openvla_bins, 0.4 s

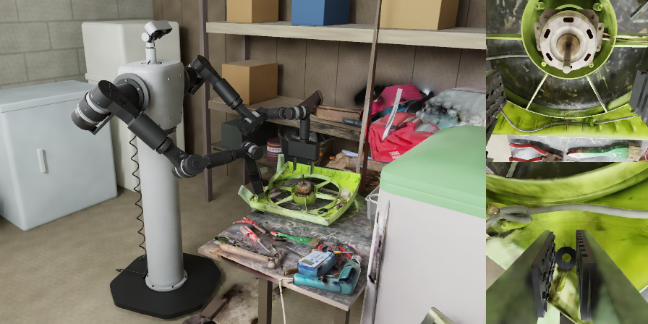R 82 159 2089, 24 79 56, 14 54 -83, 13. L 285 36 2074, 1 94 35, 84 18 -50, 80. Camera 936, 0 -94 -34

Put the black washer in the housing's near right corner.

132 143 137 128 128 128 27 128 128 128 128 128 128 255
